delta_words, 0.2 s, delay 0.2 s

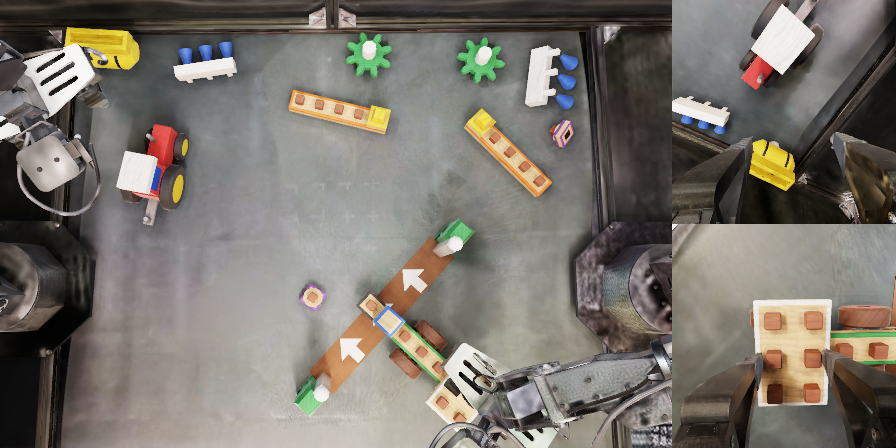R 176 771 -139, -17 97 -18, -73 0 68, 45. L -326 666 219, 5 100 3, -86 6 -51, 64. Camera 861, 0 99 12, 100 1 0

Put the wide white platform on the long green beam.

R left 1 up 2 tipaway 0 open 15 L left 3 down 7 away 16 tipaway 1 ccw 6 tipleft 1 open 1
